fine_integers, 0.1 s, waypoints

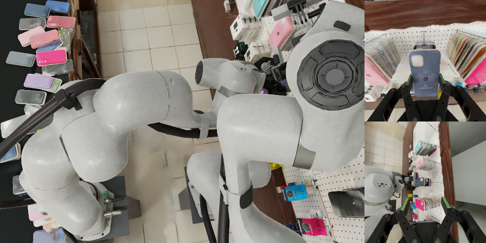R 179 -388 961, 48 -50 -72, 3 -81 58, 91. L 268 -508 673, 0 -95 -30, -100 0 0, 75. Camera -83 -30 1423, 31 -12 -94, -15 -99 8
17927,-38848,96138,24585,2323,6161,9080,26843,-50833,67290,14304,-14301,10432,7491

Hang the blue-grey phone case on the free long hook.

17889,-38855,96093,24657,2344,6218,9080,26922,-51576,66830,14301,-14298,10448,3490
